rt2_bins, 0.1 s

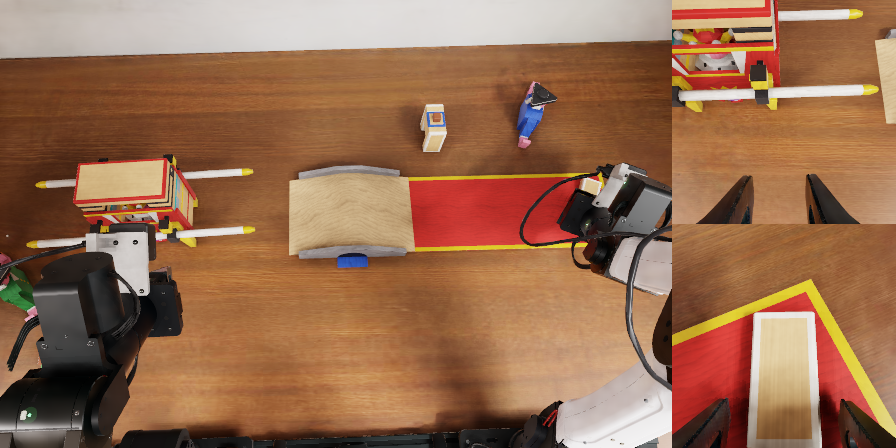R 391 -428 19, 64 -28 -71, -41 -91 -2, 53. L 234 254 199, 67 1 -75, 2 -100 0, 26. Camera 66 30 793, 36 -1 -93, -3 -100 0

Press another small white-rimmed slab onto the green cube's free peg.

0 128 128 127 128 128 128 110 128 128 128 128 128 128 181
